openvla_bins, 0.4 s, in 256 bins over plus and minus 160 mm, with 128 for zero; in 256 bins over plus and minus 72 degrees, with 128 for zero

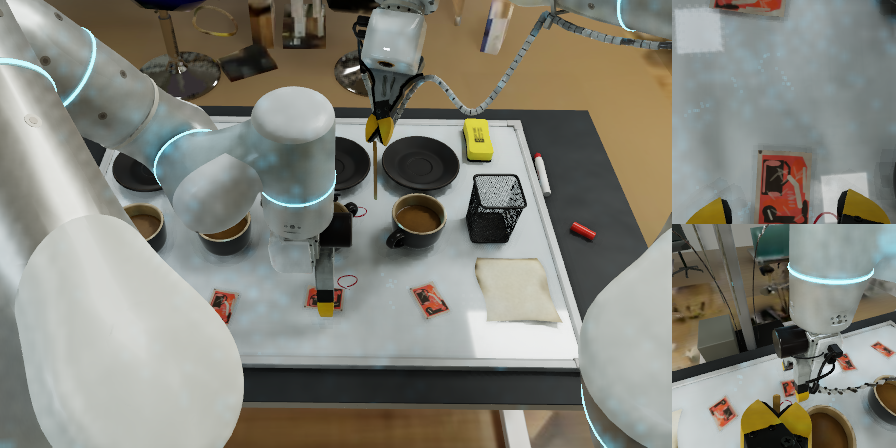R 60 -116 857, -22 97 3, -95 -22 23, 4. L -19 119 953, -1 64 77, 11 -76 64, 67. Camera 831, 1 -64 -77

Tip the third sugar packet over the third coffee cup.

128 128 128 128 128 128 0 128 119 117 128 128 128 128
